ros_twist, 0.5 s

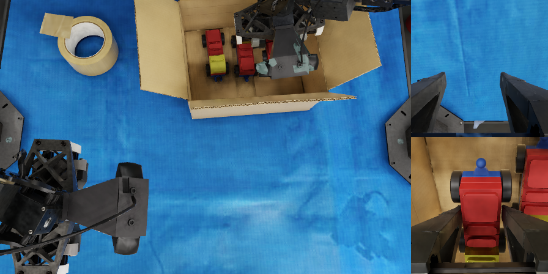R 191 -131 79, 6 -13 -99, -8 99 -14, 31. L -134 183 209, -1 1 -100, -100 1 1, 42. Camera -135 11 681, 21 -2 -98, 1 -100 2

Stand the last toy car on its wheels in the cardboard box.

right_twist: {linear: {x: -0.014, y: -0.013, z: -0.040}, angular: {x: -0.08, y: 0.05, z: 0.03}}
right_gripper: {position: 0.020}
left_twist: {linear: {x: 0.000, y: 0.000, z: -0.001}, angular: {x: 0.00, y: 0.00, z: 0.00}}
left_gripper: {position: 0.043}
